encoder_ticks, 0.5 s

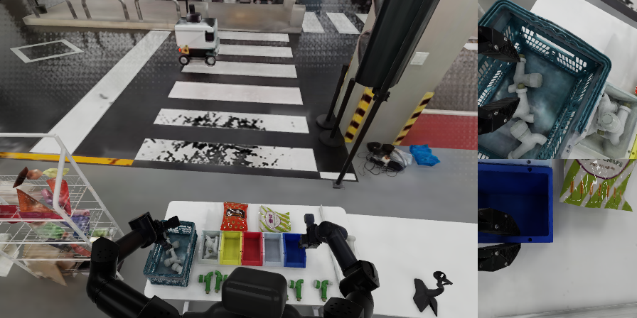R joints -46 -37 43 -62 -87 67 -34, 496 -325 67, 18 0 -98, -2 -100 0, 10. L joints -89 65 -118 -83 39 28 -35, 477 438 132, 19 -11 -97, -89 -45 -12, 61. Camera -100 46 1386, 70 1 -72, 3 -100 1
1526,1622,2537,1341,1060,2811,1657,10,1032,2793,702,1103,2494,2365,1653,61

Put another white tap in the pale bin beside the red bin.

1526,1622,2537,1341,1060,2811,1657,0,1101,2694,711,1192,2529,2364,1706,60
